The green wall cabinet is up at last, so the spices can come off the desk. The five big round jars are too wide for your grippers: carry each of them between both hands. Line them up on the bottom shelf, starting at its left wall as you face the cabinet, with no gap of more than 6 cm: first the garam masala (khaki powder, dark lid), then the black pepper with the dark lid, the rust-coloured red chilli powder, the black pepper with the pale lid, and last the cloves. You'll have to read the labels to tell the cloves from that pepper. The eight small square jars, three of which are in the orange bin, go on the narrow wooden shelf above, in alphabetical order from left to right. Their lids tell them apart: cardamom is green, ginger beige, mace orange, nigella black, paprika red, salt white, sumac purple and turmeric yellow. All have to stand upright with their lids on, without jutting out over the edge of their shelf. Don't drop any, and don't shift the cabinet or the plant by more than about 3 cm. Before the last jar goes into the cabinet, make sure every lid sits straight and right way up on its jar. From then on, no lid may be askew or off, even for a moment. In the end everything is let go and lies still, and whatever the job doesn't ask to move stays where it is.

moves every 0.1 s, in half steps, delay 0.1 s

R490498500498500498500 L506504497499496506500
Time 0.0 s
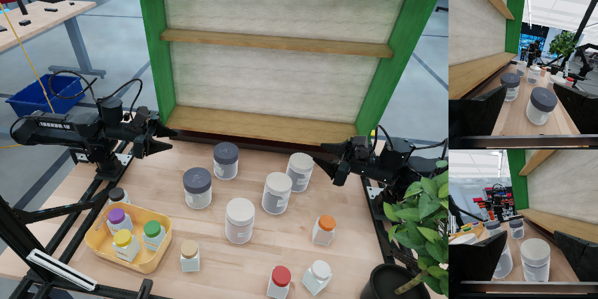C541 R571634399415504553553510584080 L464634410599515492495479402080

R480498500493500497500 L513508492498492511500
R471494499491502497500 L520508488495486515500
R469494499491502497500 L524512486493484519500
R469494499491502497500 L527516481490478524500
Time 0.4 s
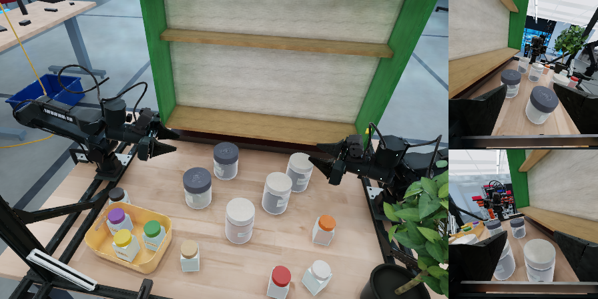C541 R567633399415508553553512584080 L466635408597523498504477403080

R470494501489502498500 L531520478487472529500
R453496498485504497500 L530520474483466529500
R438494497483504495500 L527520471482464527500
R412490495475506494500 L519520468482464523476
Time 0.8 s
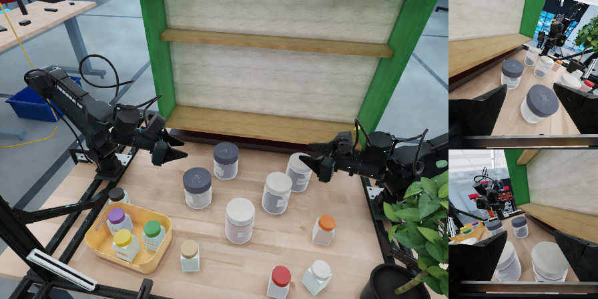C541 R559633399417516553556517581080 L472640403589543514528472408080

R396490500468510491500 L511518472481464518476
R386490496464510494485 L503516473480464514464
R384494496465512496485 L499514474481464509477
R383500494465512496468 L492512475483466505466
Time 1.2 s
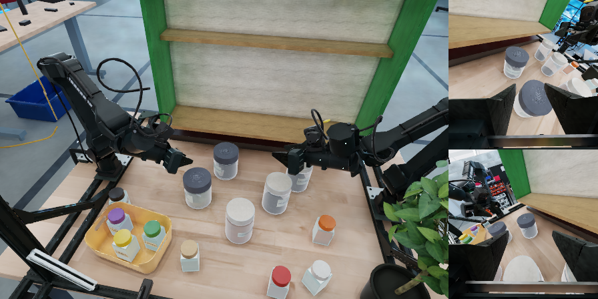C541 R538632398422533554563530572071 L474643397578556529554466423043

R383500494463514498475 L488512476484468503477
R385508492462516501460 L482512477486468498473
R386512489460518503470 L480512479485468495484
R394526488460518505468 L477512484486470490495
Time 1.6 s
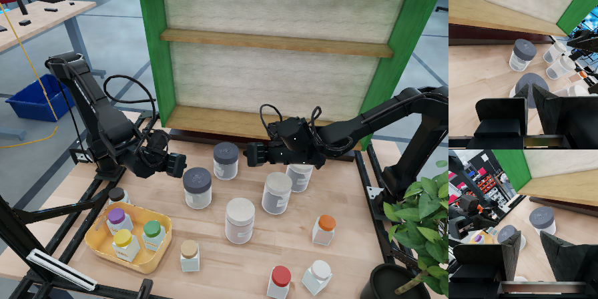C541 R515633397429548552570546554025 L472645393570560540570458441003

R400538487459518507483 L477512486488472488500
R425550489465510510495 L478516488487472486500
R448558491470504513500 L478518490487470484500
R475556494480496512500 L485518495489476484500
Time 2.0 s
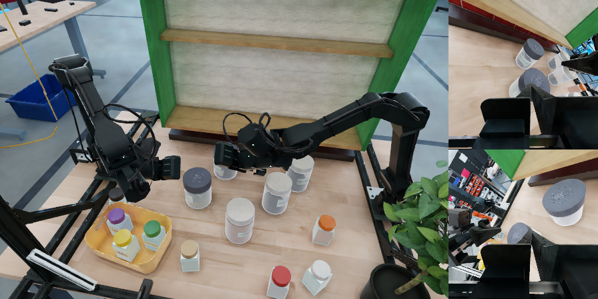C541 R498642394432557546572561532000 L467648390566557549575447461000

R489544496488494510500 L493516497491482485500
R498524498495496505500 L498510500497492494500
R498508498
hold
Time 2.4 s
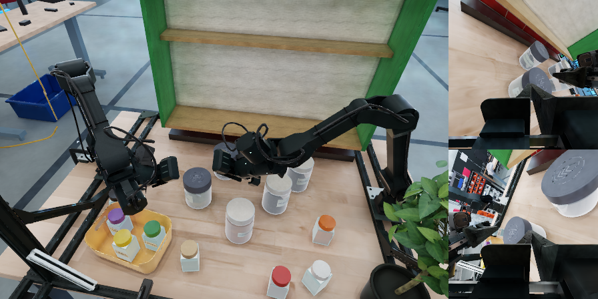C541 R496650394428557539568567528000 L466650389565554553574439472000

hold
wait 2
R498516500 L500520498
R496532499500500502500 L502540498498500500500
R494548501 L502556498
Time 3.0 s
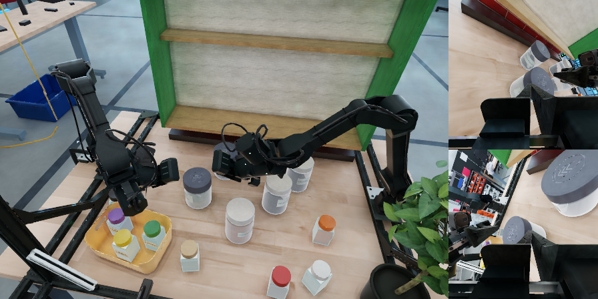C541 R496652394428557539568568528000 L466653389565555553574440472000

R496556501 L502562498
R496548501 L502552500
R498540500 L502538500
R492524499500500502500 L509526503
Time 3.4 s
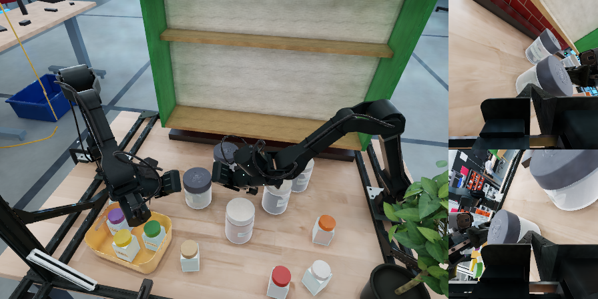C541 R495661394427556539568568528000 L466663389565555552574439473000

R486518498 L515520503
R483502497 L516508501
R483488493 L512498500
R482482491 L510494500
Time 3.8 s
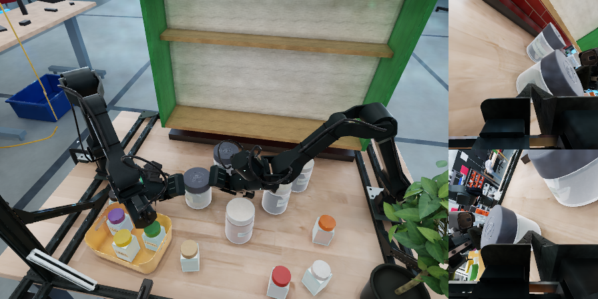C541 R492664393427556539567568528000 L469667389565555552574439473000

R484482491 L510494498
R491490495 L508496499
R493494497 L506496499
R493492497 L504498499
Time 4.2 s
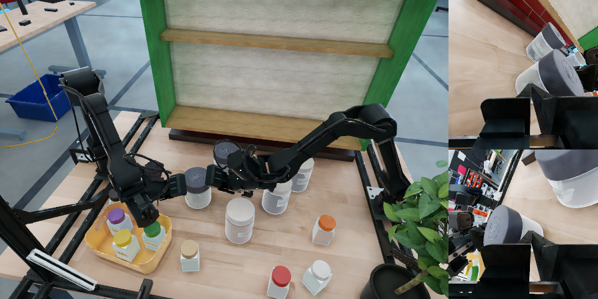C541 R491663393429557541570566528000 L469666389564556553576441471000

R493492495 L504498497
R493492495 L504496499
R493492495 L504496499
R493492495 L504496499
R493492495 L504496499
R493486495 L504494499
R493482495 L506490499
R493470497 L506476499499500494500
R493458497499500504500 L504464501
R496442503501504504500 L504446510499498494500
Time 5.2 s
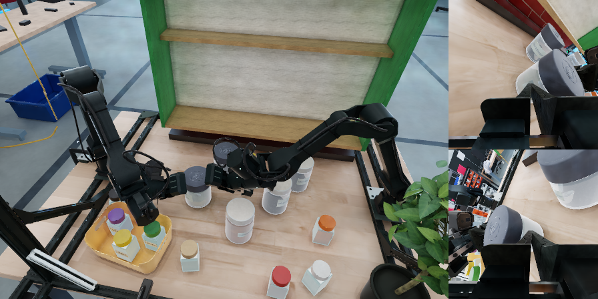C541 R491661393429557541570566528000 L469664389564556552575441472000

R497432509501508504500 L503436518501498492500
R496440511501508504500 L503444520501498492500
R496458511 L503460518501498492500
R497478505 L504478510
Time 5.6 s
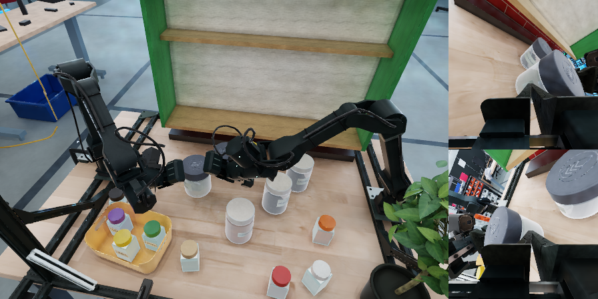C541 R491651395431557546571566525000 L469655392565554553574439472000

R496486499 L505488503
R495492495 L504494499
R495492495 L504494501
R495492495 L504494499
R495492495 L504496501
R495492495 L504496499
R495492495 L504494499
R494488499 L505490503
R494484503 L505486507
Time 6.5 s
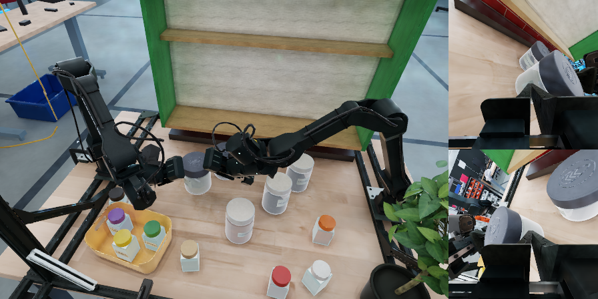C541 R491649396431556546571566525000 L469653393566554553573438472000

R494468513501502504500 L503470520501496494500
R494456521500504502500 L503456528500494490500
R493440544502504502500 L499442553502488487500
R494428560502504502500 L498430569502484486500
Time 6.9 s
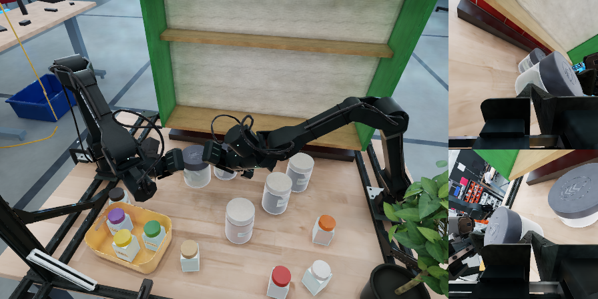C541 R491644401433556548572565523000 L469648398565552555573437474000

R491430577504502501500 L496430584501480484500
R489434579504500501500 L495436588501480484500
R486442584 L492446595503476481500
R485450586504498501500 L493454597503474481500
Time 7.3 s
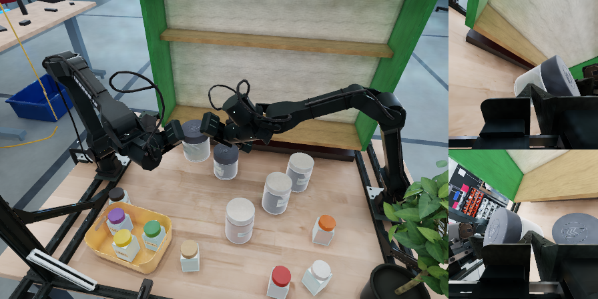C541 R490631418435555552573564523000 L468635415562545564569430483000

R483462588504496501500 L491462597503472481500
R481468589504494501500 L490466595501472484500
R477478589504492501500 L491476597501470482500
R475482590506492499500 L491482599503468481500
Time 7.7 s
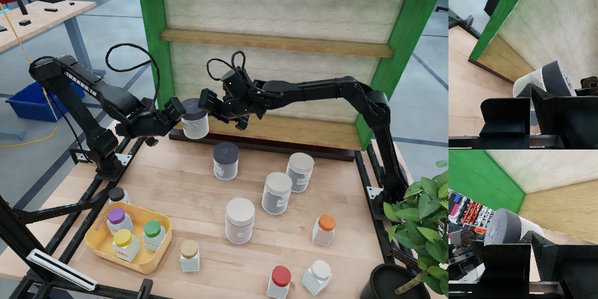C541 R488624438435554553573564524000 L466629435553538576563423494000

R472492586506490499500 L490492595502464479500
R469498580504488499500 L490496591502462479500
R472508560504486501500 L492506568501466482500
R472510537504486501500 L494510548501470484500
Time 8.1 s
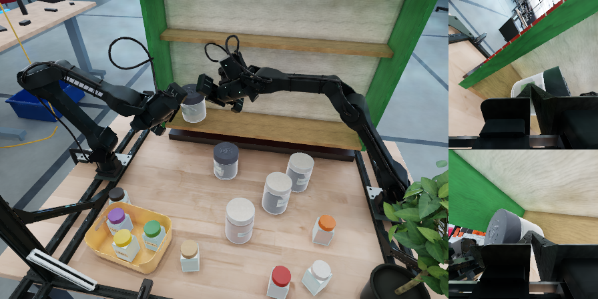C541 R485623459434553553573562529000 L463628454535530589553416507000

R477524508502488500500 L500520520500482490500
R482528491500492500500 L503526506501492492500
R484532480498494500500 L506522499
R484526480 L506516499
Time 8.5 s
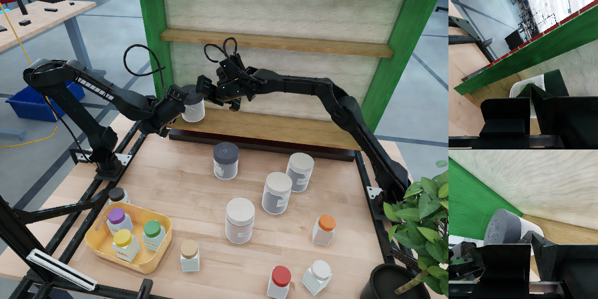C541 R483628464433553551572561532000 L462632459526527593548413512000

R484514480 L506506499
R486506480500494502500 L506500497
R486506478498494500500 L506500497
R486506478498494500500 L508500497
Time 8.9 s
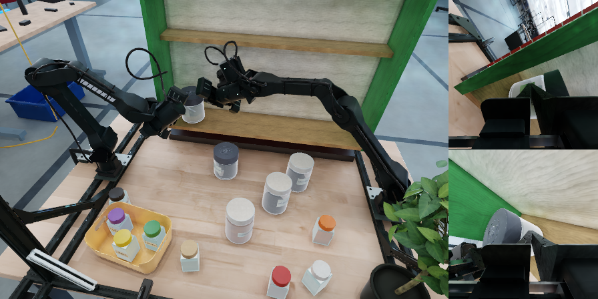C541 R483629465432552552572562532000 L462633459525525593546412511000

R486504478498494500500 L508500497
R486506478498492500500 L506502497
R486506480498494500500 L508500497
R486508480498494500500 L506500497
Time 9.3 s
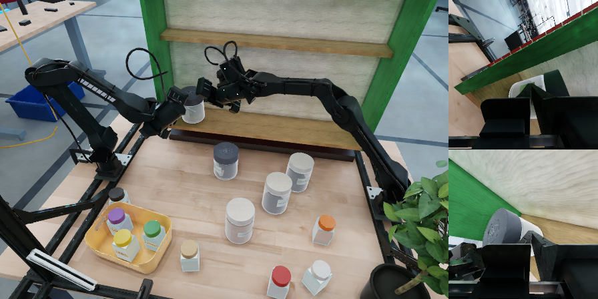C541 R483629464432552552572562532000 L462633459525525593546412511000

R486504478498494500500 L506500497
R486504480498494500500 L506500497
R501510496498494500500 L496504499
R519514513500494500500 L486506500
R519510505498494498500 L485504497498504502500
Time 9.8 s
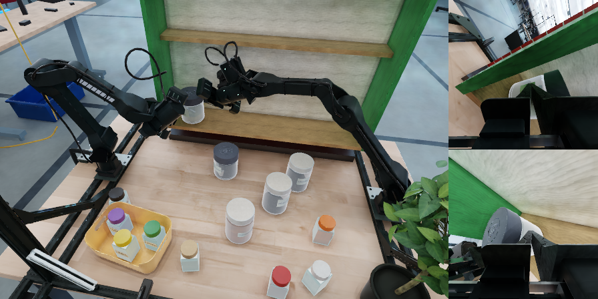C541 R483631464431552549571562533000 L462634459527526593546412512000

R521500502497500496500 L487502494499504506500
R534486484491508493500 L494500477500514524500
R545486466484510491500 L499500462499524539500
R559494443484512491500 L519506446504534548500
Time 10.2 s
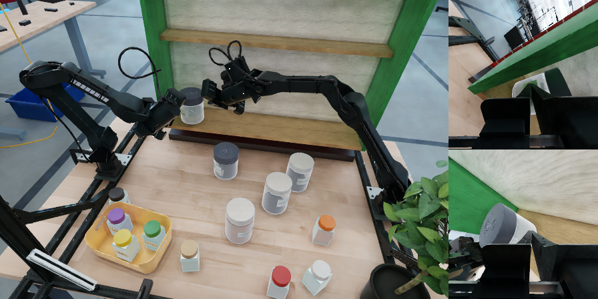C541 R488630461432557547573562530000 L460634456530530590555417509000

R565500430487514494500 L530514438509540551500
R564512424489512498500 L549520431516546548500
R562520422492510501500 L555524430520548547500
R558528423494508503500 L567528429526548542500
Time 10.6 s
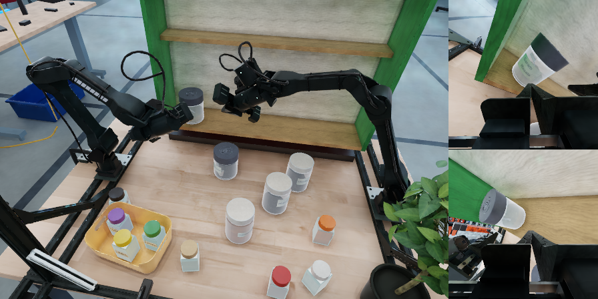C541 R501631447439564547577561519000 L467638443544536582579441484000

R555532421497508505500 L571530431531546539500
R551538422501504506500 L572532435534542535500
R550548426 L570532437538540532500
R540556440503498504500 L558532451539534528500
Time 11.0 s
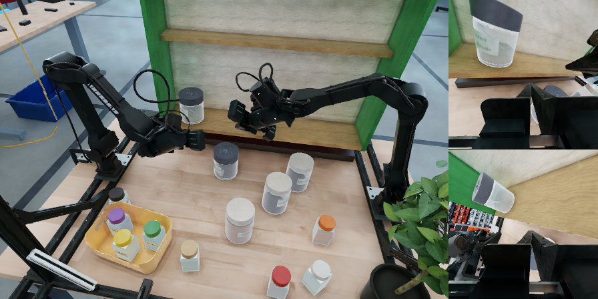C541 R512637431439562549576563515000 L481645429559533573580471448000

R532558452505496503500 L546532461539528524500
R518546473507494503500 L526526477531520517500
R508536486504492501500 L512520490524512512500
R502516498 L504512497511506506500
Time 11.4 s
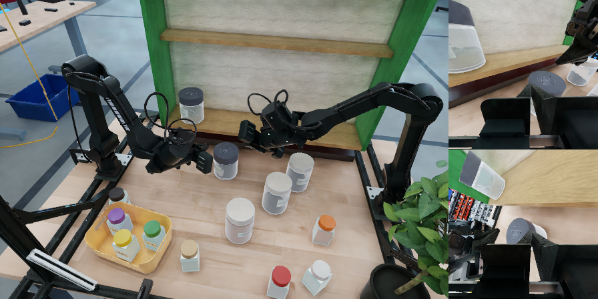C541 R518647423436560549575564520000 L488651422568525568571497430000

R502506500 L500504500
hold
hold
hold
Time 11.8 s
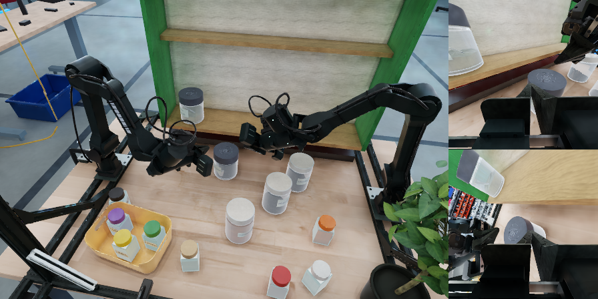C541 R518648423435559548574564521000 L489652422569525568570501429000

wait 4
R498522500 L500520500
R498544502 L500542500
R496560501 L502558500
R496564501 L502564500
R498556500 L502554500
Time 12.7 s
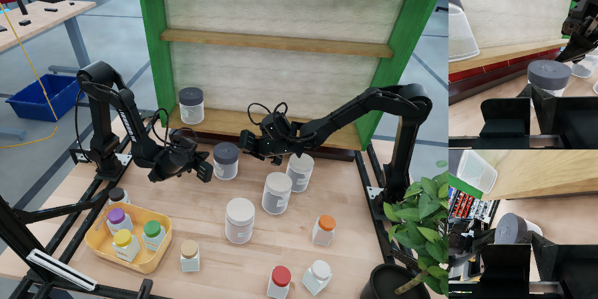C541 R518657423435559548574564521000 L489660422569525568570501429000

R498542498 L502540500
R488524500 L510526500
R482518501 L516518501
R480500500 L518504499
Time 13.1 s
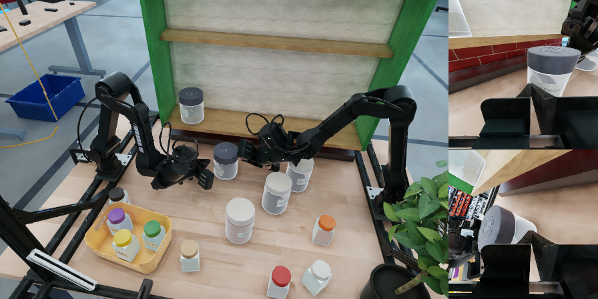C541 R517665423435560548574564521000 L490668422569525568570500429000

R481488493 L515498495
R481482493 L515494495
R481484493 L513492494
R485488497 L510494496
